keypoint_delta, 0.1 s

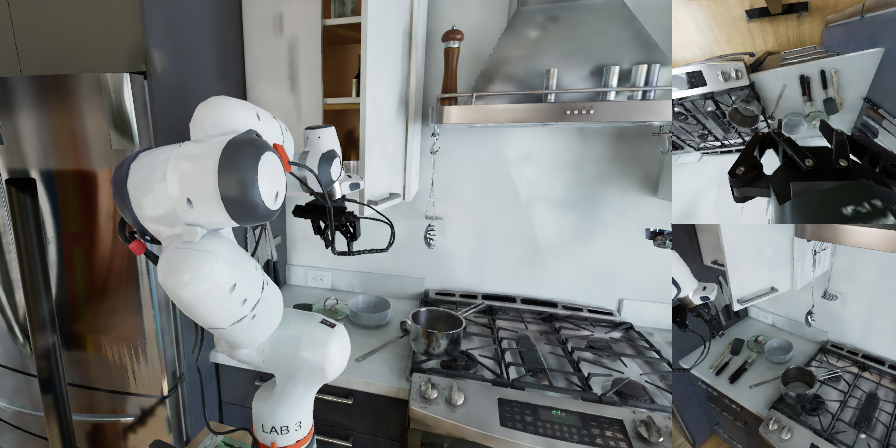R 9 299 984, 15 95 28, -88 -1 48, 69. Camera 713, 0 23 97, 100 0 0

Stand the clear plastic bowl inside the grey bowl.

R461479525501494517521492514
